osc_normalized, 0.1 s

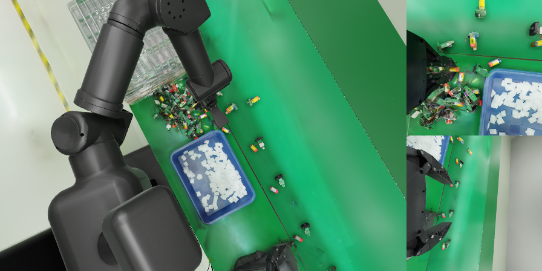R 371 -332 234, 78 22 -59, 27 -96 0, 108. L 289 277 22, -1 0 -100, -98 -21 1, 15. Camera 207 89 1047, 3 7 -100, 93 -38 0

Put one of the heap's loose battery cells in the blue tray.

[0.000, 0.000, 0.000, 0.000, 0.000, 0.000, -1.00, -0.010, -0.034, 0.081, 0.006, -0.006, 0.051, 1.00]
